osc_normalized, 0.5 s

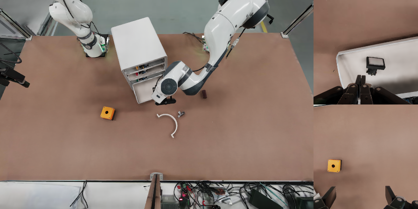R 568 -557 462, 7 1 -100, -9 -100 -1, 85. L 423 43 127, -40 -7 -91, 14 -99 1, 0. Camera 826 28 938, -33 -2 -94, 0 100 -2

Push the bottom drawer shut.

[0.000, 0.000, 0.000, 0.000, 0.000, 0.000, -1.00, 0.260, 0.165, -0.229, -0.021, 0.146, 0.243, 0.99]
